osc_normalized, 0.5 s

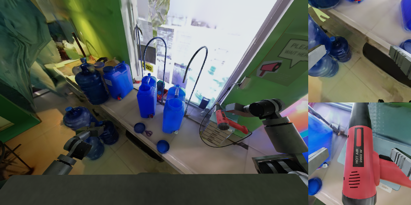R 543 -540 398, 52 3 -85, -23 -96 -17, 78. L 511 437 268, 75 2 -66, 1 -100 -2, 78. Base. Camera 79 1 1001, 68 0 -73, -1 -100 0

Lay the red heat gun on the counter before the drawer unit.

[-0.001, 0.001, -0.029, 0.000, 0.000, 0.000, -0.99, 0.002, 0.002, -0.029, 0.001, -0.001, 0.001, -0.99, 0.000, 0.000, 0.000]
